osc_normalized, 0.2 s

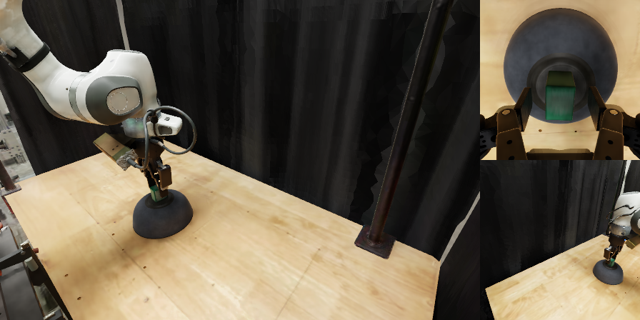R 511 43 98, -1 -1 -100, 1 -100 1, 58. Camera 296 -504 489, 61 63 -49, 71 -70 -2

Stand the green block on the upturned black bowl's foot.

[-0.047, 0.003, 0.256, 0.000, 0.000, 0.000, -0.32]
